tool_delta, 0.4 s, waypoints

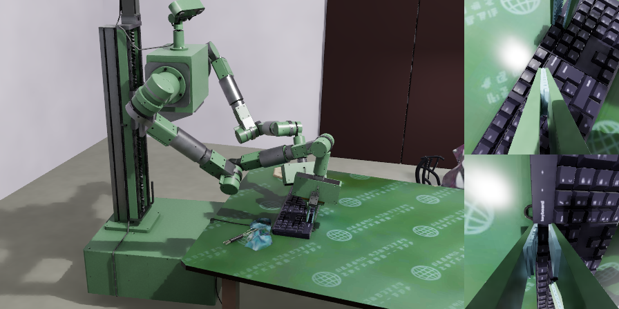R 269 848 1686, -12 99 3, -96 -12 25, 14. L 273 844 1787, 11 86 -50, -97 0 -22, 0. Base. Head -25 50. Camera 884, 0 34 94, 100 0 0

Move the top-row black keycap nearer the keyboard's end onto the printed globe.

R511476476499501500494 L498500501500498499500 B500500500 E500500
